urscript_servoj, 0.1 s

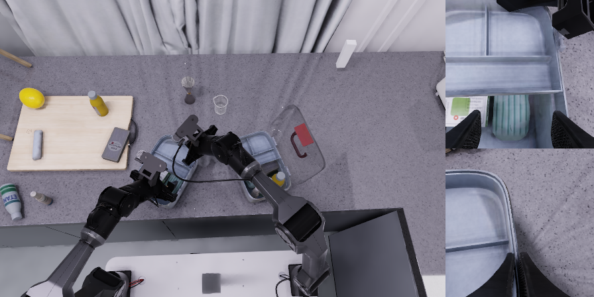R joints 38 111 -98 11 44 -20, 395 55 92, 36 49 -79, 80 -61 -1, 3. L joints -27 71 -54 -12 41 11, 278 122 108, 46 -38 -80, -55 -83 8, 55. Camera -1 0 1013, 38 -5 -92, -4 -100 4
servoj([0.6616, 1.9358, -1.7106, 0.1913, 0.7656, -0.3510]) # right
rq_move(247) # right
servoj([-0.4747, 1.2322, -0.9462, -0.2076, 0.7164, 0.1911]) # left
rq_move(116) # left

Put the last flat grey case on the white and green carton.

servoj([0.6587, 1.9514, -1.7360, 0.1905, 0.7998, -0.3561]) # right
rq_move(255) # right
servoj([-0.4576, 1.1764, -0.9841, -0.0942, 0.7079, 0.2518]) # left
rq_move(34) # left
